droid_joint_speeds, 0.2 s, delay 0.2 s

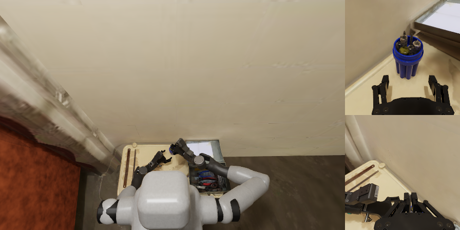R joints 42 53 -87 -110 56 5 -16, 404 -20 281, 60 65 -46, 73 -68 -1, 5. L joints -2 10 27 -54 -1 -18 -23, 406 18 64, 62 -67 -41, -74 -68 0, 72. Camera -15 -25 1447, 50 0 -87, -1 -100 -1

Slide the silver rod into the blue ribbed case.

[0.00, 0.00, 0.00, 0.00, 0.00, 0.00, 0.00, 1.00, -0.17, -0.12, 0.02, 0.31, 0.03, -0.10, 0.03, 0.00]
